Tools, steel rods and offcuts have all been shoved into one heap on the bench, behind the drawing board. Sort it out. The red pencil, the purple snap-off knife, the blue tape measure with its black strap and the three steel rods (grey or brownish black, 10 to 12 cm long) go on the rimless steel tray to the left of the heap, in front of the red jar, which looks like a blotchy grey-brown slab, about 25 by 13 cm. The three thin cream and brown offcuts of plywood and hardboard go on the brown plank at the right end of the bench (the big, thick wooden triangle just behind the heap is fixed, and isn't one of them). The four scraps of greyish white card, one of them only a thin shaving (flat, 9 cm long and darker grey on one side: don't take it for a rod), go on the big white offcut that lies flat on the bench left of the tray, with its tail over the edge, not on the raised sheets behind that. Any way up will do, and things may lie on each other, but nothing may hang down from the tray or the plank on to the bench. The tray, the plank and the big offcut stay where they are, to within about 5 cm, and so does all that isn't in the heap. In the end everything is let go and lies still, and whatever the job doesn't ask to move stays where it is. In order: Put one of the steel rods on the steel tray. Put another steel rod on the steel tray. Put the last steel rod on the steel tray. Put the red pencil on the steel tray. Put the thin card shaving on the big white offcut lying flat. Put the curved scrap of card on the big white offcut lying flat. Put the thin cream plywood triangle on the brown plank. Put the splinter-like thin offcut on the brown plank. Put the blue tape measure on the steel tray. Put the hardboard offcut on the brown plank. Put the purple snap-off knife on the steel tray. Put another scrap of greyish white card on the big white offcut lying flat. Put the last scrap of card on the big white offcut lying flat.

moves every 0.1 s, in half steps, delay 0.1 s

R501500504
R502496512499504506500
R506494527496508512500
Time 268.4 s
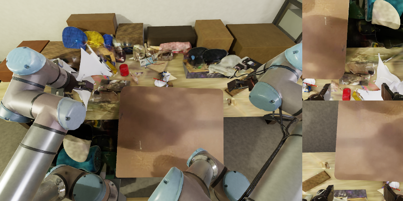C551 R602627373500589546400500501088 L421624372501588548400501502088

R510490548495514520500
R513488568492520527500
R516488591489526535500
R519492614486532541500
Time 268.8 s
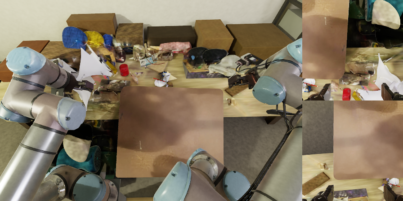C551 R603626378496589544400493506088 L421624372501588548400501502088

R520500636482538546500
R519512656477542551500
R517528674472548555500
R510546689468550556500
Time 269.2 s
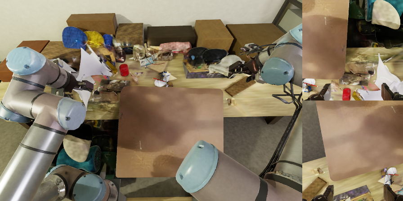C551 R606626393486591540405476522088 L421624372501588548400501502088

R503566702462554555500
R493588711456556555500
R483610716452556554500
R468630716449556551500
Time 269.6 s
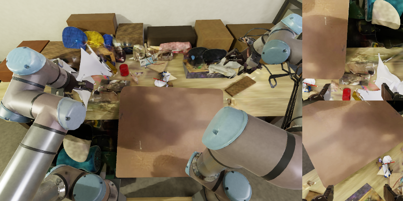C551 R607632416472591531421460546088 L421624372501588548400501502088

R457650710445556547500
R462620658457542534500
R453632649455542530500
R444642642456540528500
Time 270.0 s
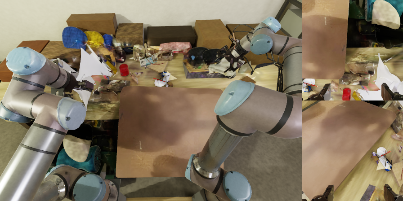C551 R604646438461590521440458568088 L421624372501588548400501502088

R434658640452542528500
R427668637450542525500
R422670625450540523500
R425662607455536520500
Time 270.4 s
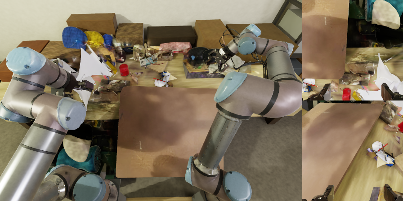C551 R596665457452587510459468586088 L421624372501588548400501502088

R429644587459530517500
R440620567466524512500
R455588546475518509500
R470558528483512506500
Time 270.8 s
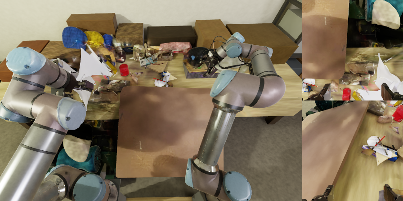C551 R588683468447585502473481595088 L421624372501588548400501502088

R482534516492506503500
R489518509
R493510505
R495506503
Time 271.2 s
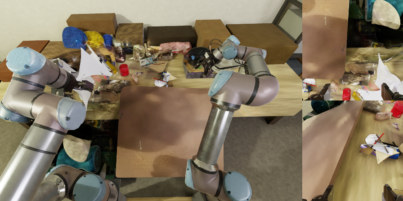C551 R586688471446584499477486596088 L421624372501588548400501502088

R497504504
R498502502
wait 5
L501498504
L510492517
L521484539498498500500
L535474565496496497500
L551466596494494497500
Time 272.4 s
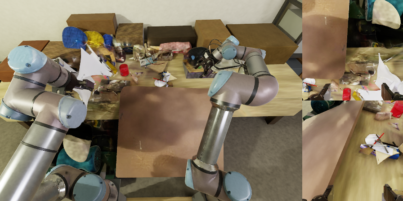C551 R585689471446584499477486596088 L422623374501588548400501502088

L569462627491492495500
L588462655491492495500
L608470682489490494500
L629482707487490494500
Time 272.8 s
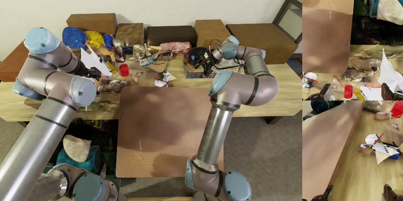C551 R585689471446584499477486596088 L429619388501589545400502499088

L648500728486488496500
L621506680488490496500
L633526690488490496500
L650548700488488496500
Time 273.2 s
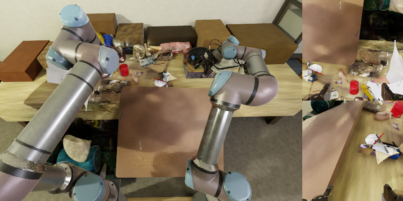C551 R585689471446584499477486596088 L445617412501592540400504494088

L623544660490492499500
L645568679488490498500
L665596692488488498500
L634584654490490499500
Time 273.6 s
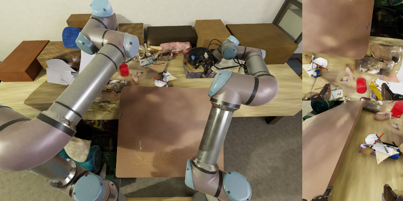C551 R585689471446584499477486596088 L459622431501593537401505490088

L657614667490488499500
L672642671488488500500
L639620636490490501500
L656650641490490501500
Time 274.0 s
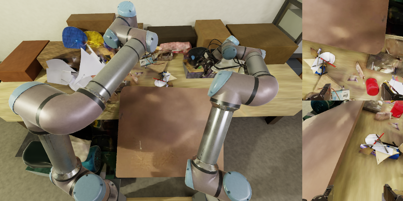C551 R585689471446584499477486596088 L479636454500595532401505485088

L667678638490488501500
L635646607492490501500
L645674607492490501500
L648692599492490501500
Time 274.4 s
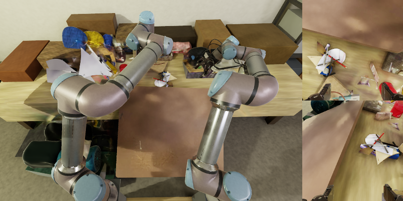C551 R585689471446584499477486596088 L497654470498596528402504480088

L617656575492492501500
L623676571492492501500
L621684561492490501500
L622698555492490503500
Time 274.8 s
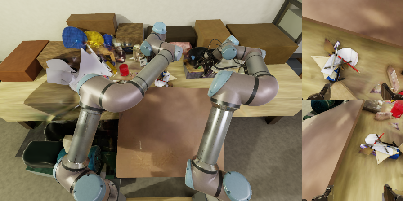C551 R585689471446584499477486596088 L513674481497597524403503476088

L615698546494490503500
L600682534494492503500
L580652523495494503500
L559614514496496501500
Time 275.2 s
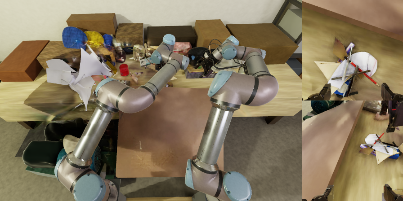C551 R585689471446584499477486596088 L526697486495598521404501473088

L537574509
L522544505
L512522502
L506512501
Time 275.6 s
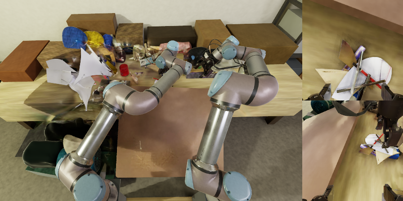C551 R585689471446584499477486596088 L532707488494598520404500471088

L504506501
L502504500
hold
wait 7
L500504498508512501460
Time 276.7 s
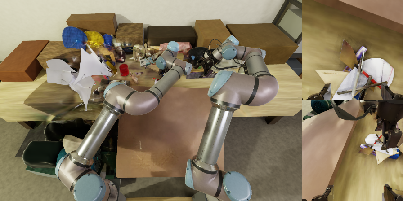C551 R585689471446584499477486596088 L532709488494598519404500471088

L499510496514524502460
L495514493522534503460
L493510493526542504490
L491514493528546504460
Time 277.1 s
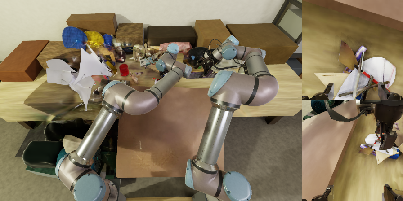C551 R585689471446584499477486596088 L532710488495597524402500479072

L491514491530548504460
L493520495522538503468
L494526499516526502470
L496526501510514501476
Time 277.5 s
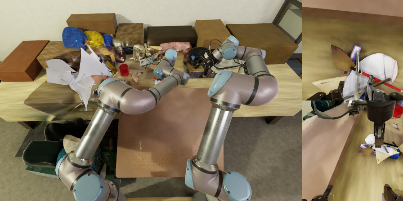C551 R585689471446584499477486596088 L532713487499594535400500497037

L497526504506508501487
L497520504
L497520504
L498518502
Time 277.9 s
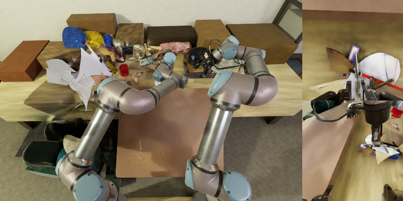C551 R585689471446584499477486596088 L532715487501592538400500502018

L496514501
L496510501
L496508499
L496506499500500500482
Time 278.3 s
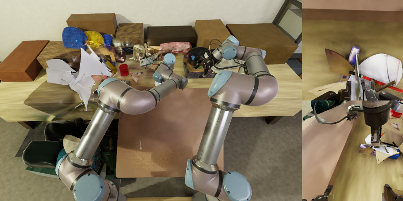C551 R585689471446584499477486596088 L532717488501592539400500502018

L496504499500500500482
L496502499500500500482
L496502499
L496502499500500502491
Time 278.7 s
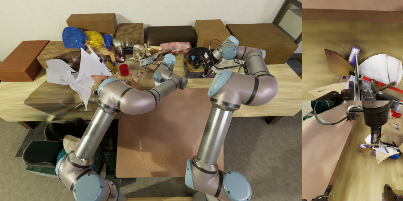C551 R585689471446584499477486596088 L532717488501592539400500502008

L496502499498500502494
L496502499498500502494
L496502499498500502494
hold
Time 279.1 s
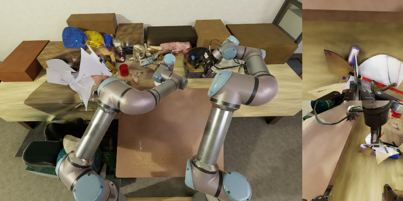C551 R585689471446584499477486596088 L531718487501592538400500502006

hold
hold
hold
L500488502
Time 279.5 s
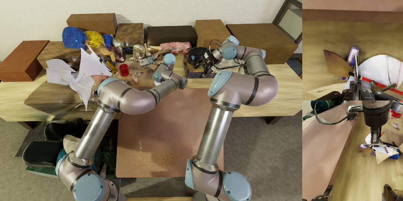C551 R585689471446584499477486596088 L531718488501593538400500502006

L500476502
L500464500
L502454500
L502444500
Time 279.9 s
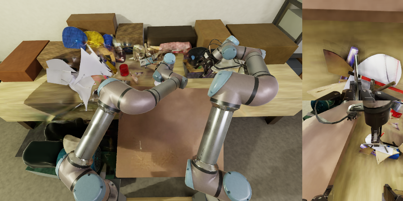C551 R585689471446584499477486596088 L531717488500593537400499502006

L502450502
L502450500
L502450502
L502446500
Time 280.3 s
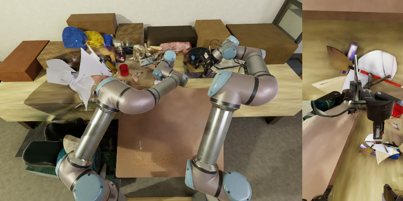C551 R585689471446584499477486596088 L531712488500593537400499502006

L502442500
L502440500
L502450500
L502462500
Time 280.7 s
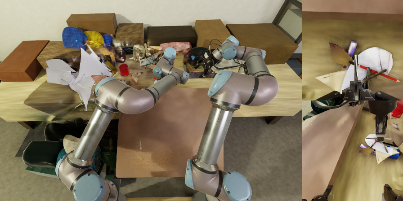C551 R585689471446584499477486596088 L531706488500593537400499502006

L502474500
L502482502
L502488502
L502492500
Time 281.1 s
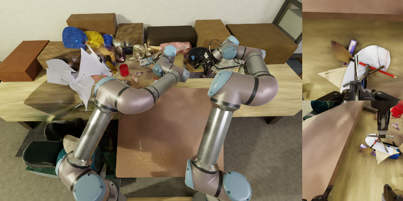C551 R585689471446584499477486596088 L531703488500593537400499502006

hold
hold
hold
hold
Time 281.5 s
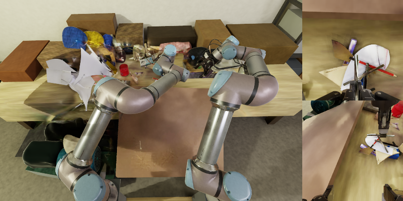C551 R585689471446584499477486596088 L531702488500593538400500502006

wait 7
L469502508
L381508526493500507494
L256514543484500514494
L270512541484500514494
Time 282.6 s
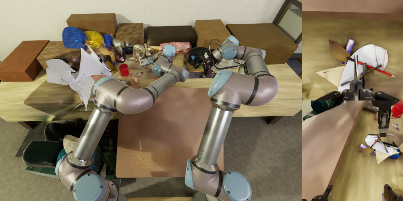C551 R585689471446584499477486596088 L529703488500593538400499502006

L162518538474502517494
L232514524480502513494
L296510514484502510494
L212514497476502511494
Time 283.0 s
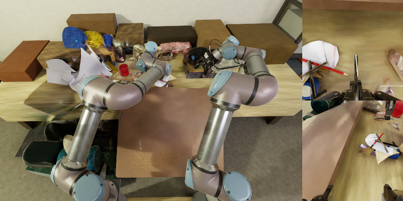C551 R585689471446584499477486596088 L493705494494595529400492503006

L273510493481502507494
L155514469471504508494
L224510468475502505494
L290508471481502503494
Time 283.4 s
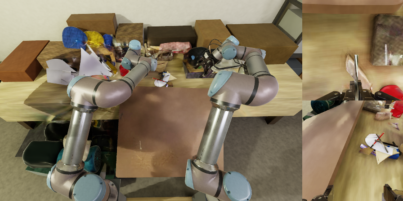C551 R585689471446584499477486596088 L462706493490597521401489505006

L231510443476502501494
L293508451482502500494
L224508422476502499494
L285506434480502497494
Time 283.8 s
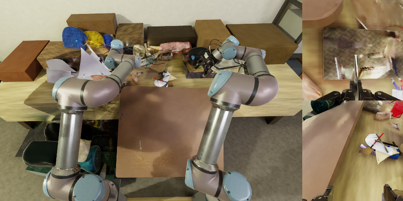C551 R585689471446584499477486596088 L433707488489599512401488507006

L269506418478502497494
L307504423482502496494
L359502440486502496494
L409500459492502497494
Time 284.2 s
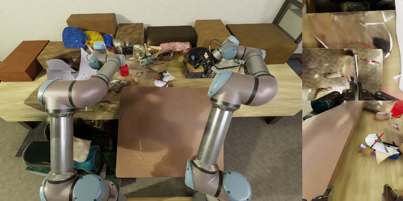C551 R585689471446584499477486596088 L406708479490599503401490508006

L451500477
L475500489
L487500494
L492498497
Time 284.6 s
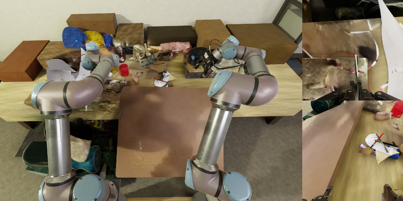C551 R585689471446584499477486596088 L398708476491600501401491509006

L496498499
hold
hold
hold
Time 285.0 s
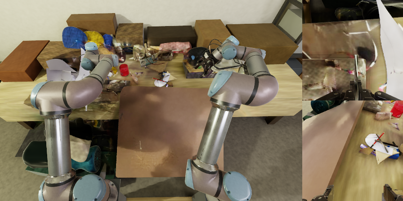C551 R585689471446584499477486596088 L397708475492600501401492510006

L501508508
L500518514
L499528520
L497540524
L496542528
L496544530
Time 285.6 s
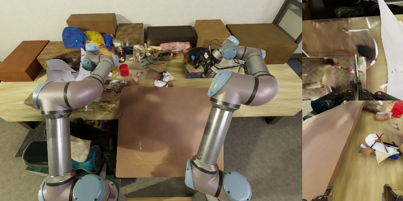C551 R585689471446584499477486596088 L397711477492600501401492509006

L496544530
L496540526
L498536518
L498532512
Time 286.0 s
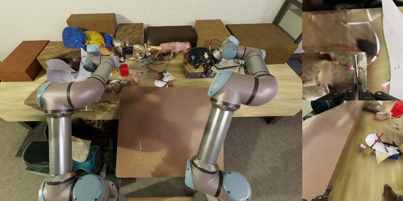C551 R585689471446584499477486596088 L396715480492600501401492509006

L499526508
L499522504
L500516502500498500514
L500510502500498500511
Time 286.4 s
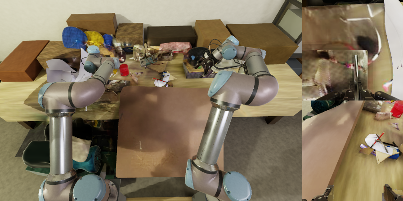C551 R585689471446584499477486596088 L396718481492600501401492509006

L500508500498500500511
L500508500498500500511
L502506500498500500507
L502504502
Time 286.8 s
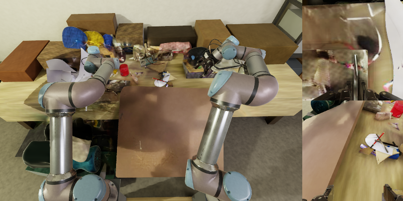C551 R585689471446584499477486596088 L396719481492600501401492509018

L502504500
L502504500
L502504500
L502504500
L502504500
L500504500
L500504500
L500492498500500500540
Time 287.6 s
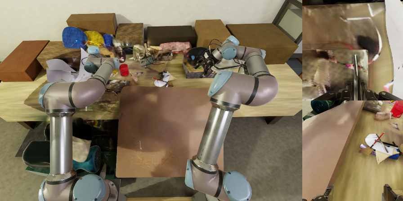C551 R585689471446584499477486596088 L396719481492600500401492509017

L503478494500500500540
L503466492500500500540
L503454490502500500540
L503452490502500500540
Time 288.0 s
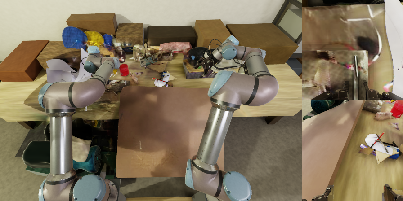C551 R585689471446584499477486596088 L396719481492600500401492509026

L504454484502500500540
L505456478500500500534
L506456475500500500531
L506456471500500502526
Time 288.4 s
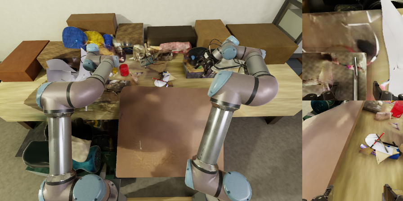C551 R585689471446584499477486596088 L396713479492600501401492509068

L506456471500500500514
L505466476
L502476484
L501484490
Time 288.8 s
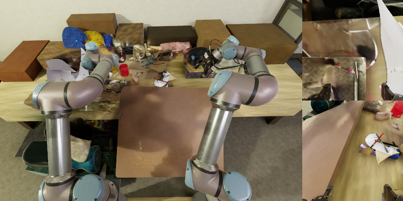C551 R585689471446584499477486596088 L397709476492600500401492509088

L501490494
L501492496
L500494498
L500496498
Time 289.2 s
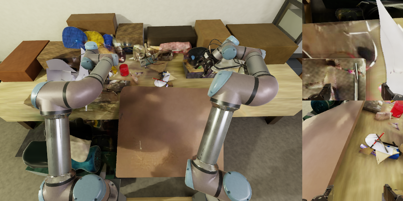C551 R585689471446584499477486596088 L397707476492600500401492509088

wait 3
L526498516502506500500
L597500556504522499500
L708500603508546497500
L697502598508544497500
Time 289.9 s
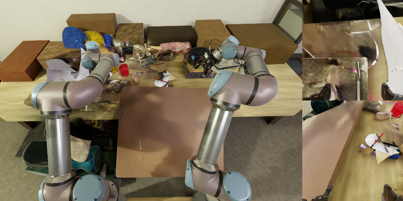C551 R585689471446584499477486596088 L401707477492600502401492512088

L802506622511564495500
L742506592508550497500
L846508600511570493500
L775508572509556495500
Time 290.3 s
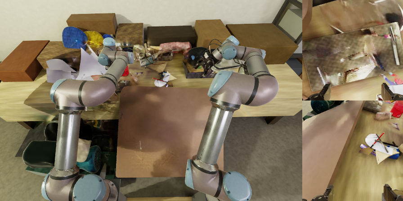C551 R585689471446584499477486596088 L431707491494600507406492533088

L709508549506542497500
L793510542509558495500
L730510528506544497500
L841512518511566493500
